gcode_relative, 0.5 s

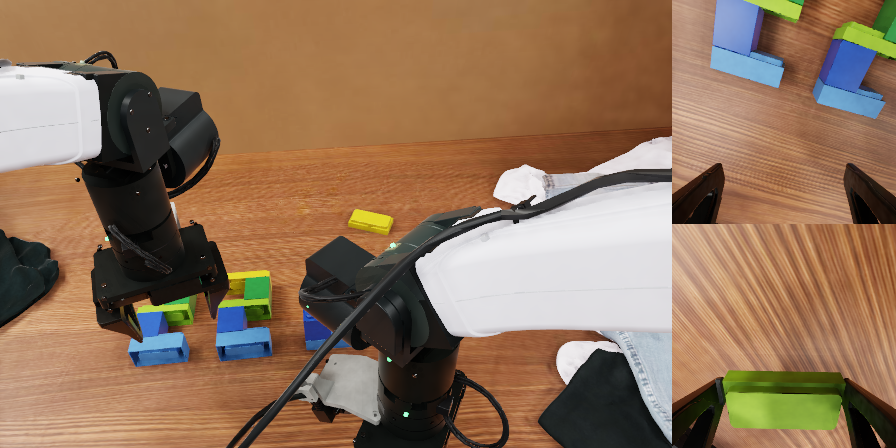R 165 -101 48, -2 -1 -100, 88 -48 -2, 61. L 296 121 113, -1 0 -100, 32 -95 0, 72. Camera -56 -36 543, 75 -3 -66, -6 -100 -3

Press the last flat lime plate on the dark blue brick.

T1 G91 G1 X60.1 Y31.1 Z51.0 A-0.4 B1.5 C-27.8 S50.6
T2 G91 G1 X-5.6 Y8.1 Z-5.8 A0.5 B1.2 C-0.2 S72.6
